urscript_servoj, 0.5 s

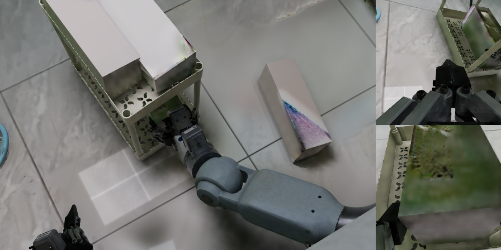R joints -62 76 -8 78 29 -6 32, 520 -106 94, 84 -1 -54, -1 -100 -1, 79. L joints 100 -66 -29 -111 -37 13 8, 378 179 218, 81 -36 -47, -19 -91 37, 0. Camera 118 57 1185, 29 -17 -94, -50 -87 0
servoj([-1.0872, 1.3240, -0.1348, 1.3533, 0.5130, -0.1022, 0.5611]) # right
rq_move(57) # right
servoj([1.7407, -1.1559, -0.4980, -1.9413, -0.6451, 0.2241, 0.1366]) # left
rq_move(255) # left

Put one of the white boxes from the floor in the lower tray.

servoj([-1.0507, 1.3185, -0.1894, 1.2756, 0.5482, -0.0410, 0.5638]) # right
rq_move(159) # right
